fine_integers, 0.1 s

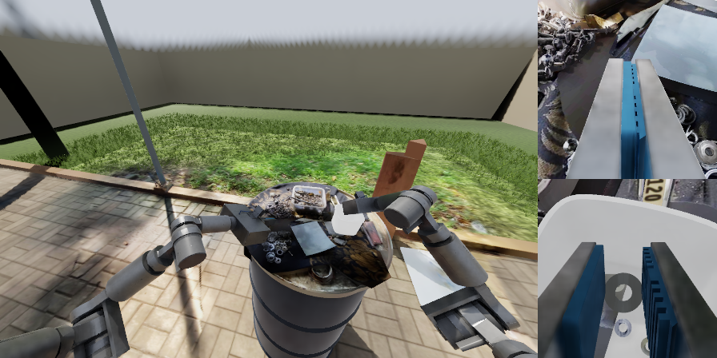R 564 -317 95, 67 9 -73, 13 -99 0, 15. L 493 -11 102, 54 -68 -50, -79 -62 0, 0. Base. Camera 51 1 555, 85 -1 -53, 0 -100 1
56398,-31737,9519,-28714,-1879,-11258,1545,49256,-1102,10249,21528,-10476,12486,0,0,0,0

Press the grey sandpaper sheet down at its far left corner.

56388,-31886,7125,-29103,-1911,-10366,1534,49256,-1102,10251,21530,-10466,12482,0,-7,-9,-4
